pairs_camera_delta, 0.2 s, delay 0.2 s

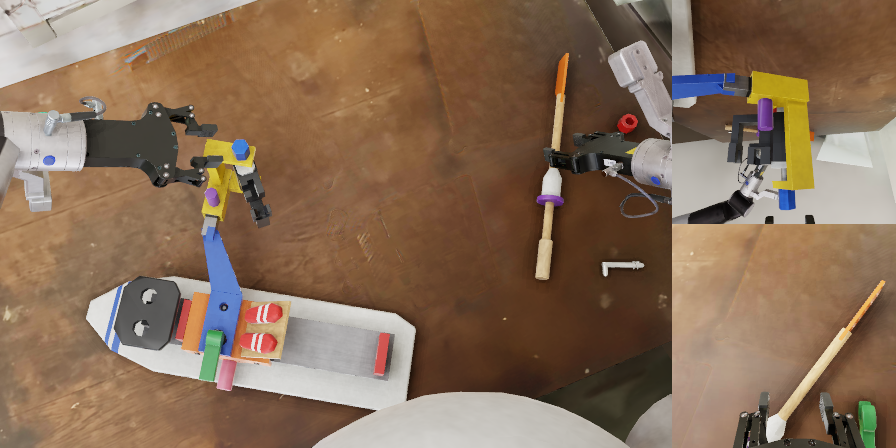R 326 -107 992, -43 -22 88, 86 -41 32, 48. L -146 -87 792, 84 -4 54, -21 -94 26, 30. Camera 979, 0 -28 -96

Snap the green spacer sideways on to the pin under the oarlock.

R: position x=+87 y=+27 z=-2 rotation rx=-5.8 ry=+17.5 rz=-3.0 grip=-1 | L: grip=-1
